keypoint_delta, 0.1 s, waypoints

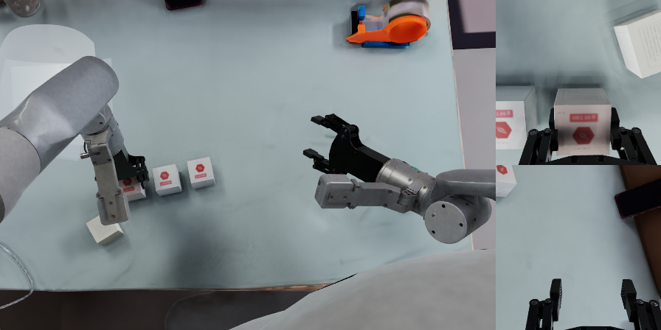R 115 818 276, -68 45 58, 16 -68 72, 53. L -220 939 228, 6 97 -25, -98 0 -21, 40. Camera 985, 0 96 27, 100 0 0

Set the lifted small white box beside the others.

R500500501499503496501497502 L499506500541500508463500492
